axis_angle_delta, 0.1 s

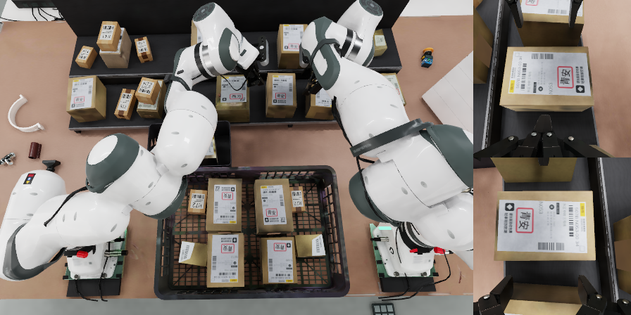R 509 -214 169, 1 27 -96, 100 -4 0, 79. L 513 -52 179, -2 -48 -88, -100 4 0, 0. Camera -90 32 1040, 34 0 -94, -1 -100 -1

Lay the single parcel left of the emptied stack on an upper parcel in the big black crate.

right position: 0.2 0.2 -1.0; rotation: 0.31 -0.95 -0.08 0.2; gripper: 7.9
left position: 0.3 -0.2 -1.0; rotation: -0.39 -0.84 -0.38 0.5
